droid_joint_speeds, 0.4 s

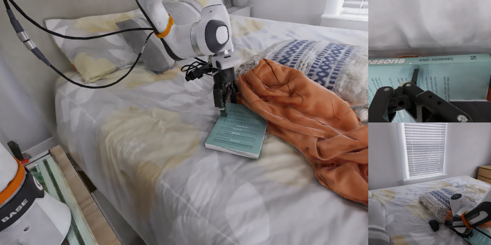R joints 17 51 -10 -95 -10 139 90, 641 50 16, -6 -25 -97, 95 29 -13, 88. Camera 128 -383 489, 46 65 -61, 76 -64 -12

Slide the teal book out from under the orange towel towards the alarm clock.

[-0.05, -0.25, -0.07, -0.57, -0.17, 0.39, -0.17, 0.00]
